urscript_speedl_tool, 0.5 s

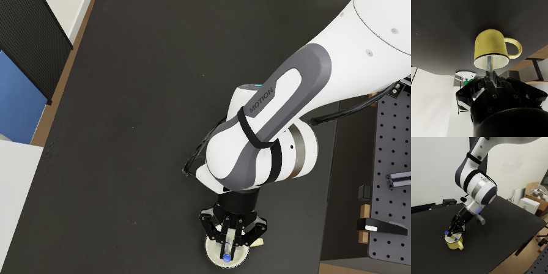R 45 875 34, -13 65 -75, 99 0 -17, 17. Camera 989, 0 95 30, 100 0 0

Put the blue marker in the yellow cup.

speedl(in_tool([-0.008, 0.001, -0.044, -0.02, 0.00, 0.01]), a=5)
rq_move(7)
